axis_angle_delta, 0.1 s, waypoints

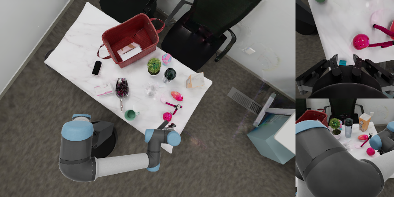R 580 215 115, 0 0 -100, 54 84 0, 54. Camera 401 364 1154, 0 4 -100, 98 21 1

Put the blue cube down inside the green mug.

position: 4.7 -4.2 -0.4; rotation: 0.00 0.00 -1.00 3.8; gripper: 5.5
